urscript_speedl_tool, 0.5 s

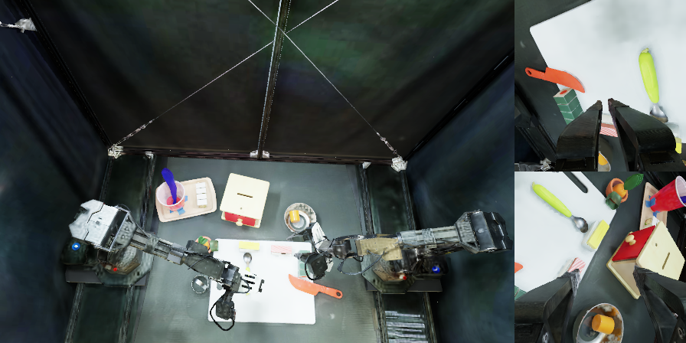R 186 1029 241, -76 65 11, -40 -59 70, 54. L 67 1094 135, 49 87 -9, -82 50 27, 5. Camera 1219, 6 90 44, 100 -7 0

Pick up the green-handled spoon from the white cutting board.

speedl(in_tool([0.001, -0.001, 0.000, 0.00, 0.00, 0.00]), a=5) # right
rq_move(36) # right
speedl(in_tool([-0.001, 0.073, 0.066, -0.75, -0.04, -0.42]), a=5) # left
rq_move(69) # left
